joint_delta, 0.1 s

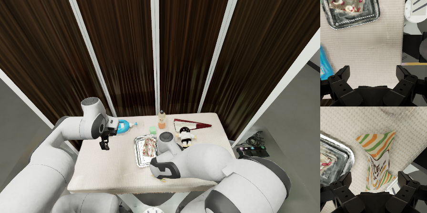R joints 29 -19 4 -169 3 150 33, 275 -79 114, 0 0 -100, -75 -66 0, 85. L joints 1 -40 -1 -153 -1 112 45, 330 247 300, -1 -1 -100, -100 -1 1, 85. Camera -116 -49 1058, 70 0 -72, 0 -100 0

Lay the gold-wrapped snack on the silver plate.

R500555499551483500465501
